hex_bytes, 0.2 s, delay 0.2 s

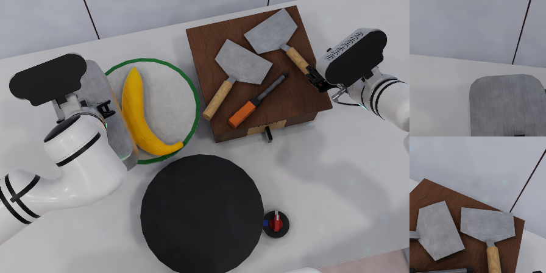R 211 817 424, -24 72 65, 78 -26 58, 41. L -201 804 323, -21 85 48, 91 -1 41, 12. Camera 1024, 0 94 33, 100 0 0

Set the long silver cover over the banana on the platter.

8008008008008008005447DF8EF7EA82480C7D7FFF
